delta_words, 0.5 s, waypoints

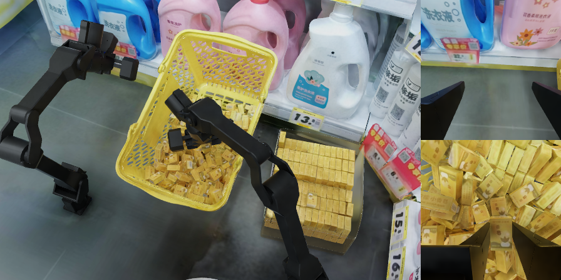R -18 910 730, 8 90 44, 98 -14 11, 24. L -276 787 933, 28 65 71, 93 0 -36, 86. Camera 1064, 0 78 63, 100 0 0

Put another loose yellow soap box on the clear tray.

R left 5 up 53 near 18 tipaway 2 ccw 13 tipright 8 close 5 L right 0
